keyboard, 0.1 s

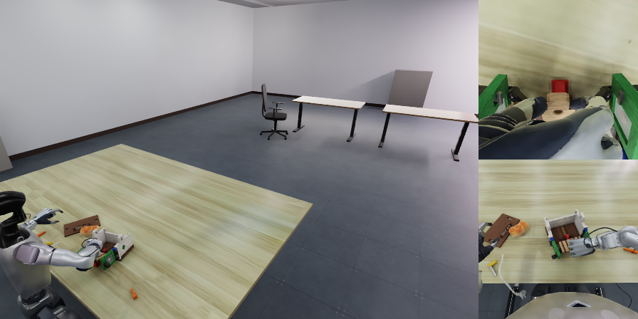R -784 1032 1033, 7 98 21, -96 1 29, 21, tips -5 78 133, -2 113 132, -12 81 87, -26 81 86, -39 85 77. L -1023 893 1208, 62 61 50, 22 -75 63, 42, tips 0 70 136, -1 127 135, 12 82 88, 27 82 88, 40 85 79. Camera 1109, 0 41 91, 100 0 0

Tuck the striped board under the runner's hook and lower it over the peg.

R> f2 x21 L> z3
